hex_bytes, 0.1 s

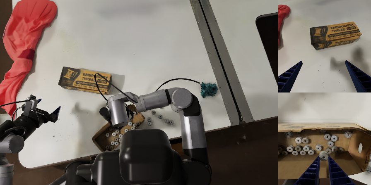R -65 1124 170, 0 100 0, 74 0 67, 20. L -431 999 248, 27 60 75, 94 1 -35, 103. Camera 1221, 1 96 29, 100 -1 0

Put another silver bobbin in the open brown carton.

80380886C800800800ED0800800800800800800000
